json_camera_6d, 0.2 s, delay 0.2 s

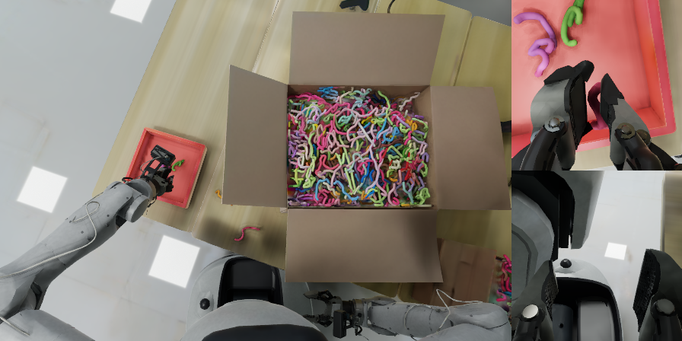R 158 433 974, -99 -7 10, 9 -98 17, 61. L -292 22 1032, 20 -25 95, 87 50 -6, 5. Camera 1123, 1 -17 -99
{"right": {"position": [0.158, 0.433, 0.974], "rotation": [-0.083, -0.176, -0.981, 0.087, -0.982, 0.169], "gripper": 0.061}, "left": {"position": [-0.292, 0.022, 1.032], "rotation": [0.456, -0.833, -0.313, 0.867, 0.495, -0.056], "gripper": 0.005}}

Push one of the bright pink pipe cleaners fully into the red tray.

{"right": {"position": [0.158, 0.432, 0.974], "rotation": [-0.083, -0.175, -0.981, 0.087, -0.982, 0.168], "gripper": 0.062}, "left": {"position": [-0.293, 0.026, 1.055], "rotation": [0.457, -0.833, -0.313, 0.867, 0.496, -0.055], "gripper": 0.000}}
